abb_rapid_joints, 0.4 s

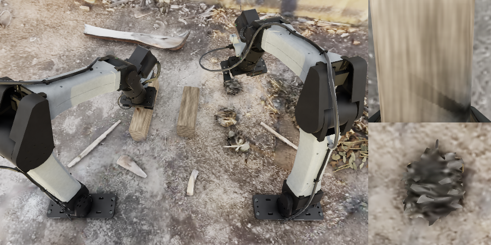R joints 16 116 99 -59 1 2, 427 -189 99, 22 5 -97, 24 -97 0, 97. L joints -30 101 71 -47 -5 -21, 326 142 71, 24 -4 -97, -14 -99 0, 53. Camera -80 -6 711, 46 1 -89, 1 -100 -1
T_ROB_R: MoveAbsJ [16.1,116.4,98.6,-59.4,0.6,2.3], vmax, fine, tool0;
T_ROB_R: g_MoveTo 97.0;
T_ROB_L: MoveAbsJ [-29.7,100.6,70.7,-46.7,-5.2,-21.0], vmax, fine, tool0;
T_ROB_L: g_MoveTo 52.6;

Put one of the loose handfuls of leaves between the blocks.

T_ROB_R: g_MoveTo 98.0;
T_ROB_L: MoveAbsJ [-29.5,101.2,70.8,-47.1,-4.9,-21.0], vmax, fine, tool0;
T_ROB_L: g_MoveTo 70.9;
